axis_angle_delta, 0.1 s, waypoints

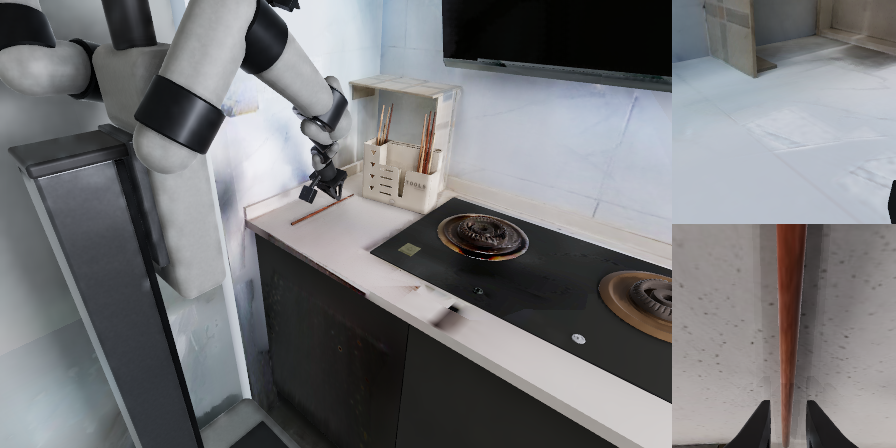R 525 120 26, 41 0 -91, -2 100 -1, 14. L 401 156 502, 79 2 -61, -61 1 -79, 89. Camera -265 -654 557, 62 61 -49, 70 -72 -1

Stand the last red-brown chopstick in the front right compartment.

right position: -0.4 0.0 -1.1; rotation: 0.40 -0.86 -0.30 0.1; gripper: 1.6
left position: 0.0 0.0 0.0
